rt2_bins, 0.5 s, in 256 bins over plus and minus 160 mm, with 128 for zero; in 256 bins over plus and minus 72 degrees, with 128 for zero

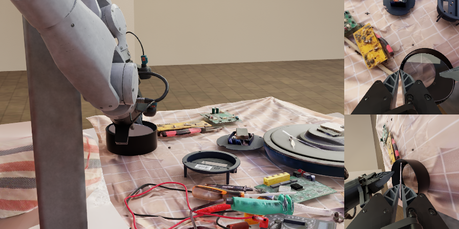R 147 71 68, 20 77 -60, -16 -58 -80, 2. L 176 154 47, 33 -10 -94, -40 -91 -5, 3. Camera 40 -1045 431, 17 94 -29, 98 -18 0

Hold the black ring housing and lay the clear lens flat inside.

0 128 128 124 129 128 128 255 128 130 128 129 128 128 255
